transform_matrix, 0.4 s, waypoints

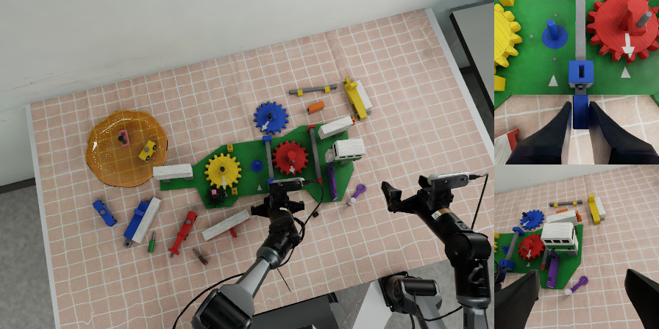R 253 -318 258, 73 2 -69, -10 -99 -13, 90. L 336 -35 51, 50 -9 -86, -17 -98 1, 17. Camera 167 97 1180, 25 -7 -97, -27 -96 0
right matrix: 0.681 -0.096 0.726 0.253 -0.164 -0.986 0.023 -0.318 0.714 -0.134 -0.687 0.258; gripper: 0.090
left matrix: 0.849 -0.174 0.500 0.336 -0.147 -0.985 -0.094 -0.035 0.508 0.007 -0.861 0.051; gripper: 0.017

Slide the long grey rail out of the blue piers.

right matrix: 0.681 -0.096 0.726 0.253 -0.165 -0.986 0.024 -0.318 0.713 -0.136 -0.688 0.258
left matrix: 0.851 -0.176 0.495 0.319 -0.151 -0.984 -0.090 -0.032 0.503 0.001 -0.864 0.052; gripper: 0.000
